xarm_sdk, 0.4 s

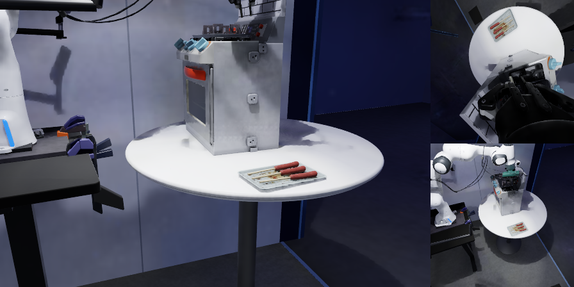R 691 -138 447, 17 1 -98, -84 52 -14, 24. Camera 134 -1094 367, 41 86 -29, 90 -43 0
arm.set_servo_cartesian([690.7, -138.2, 447.3, -171.7, 5.6, -121.1])
arm.set_gripper_position(235)

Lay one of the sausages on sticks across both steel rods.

arm.set_servo_cartesian([692.2, -187.7, 407.7, -173.6, 7.1, -132.3])
arm.set_gripper_position(238)
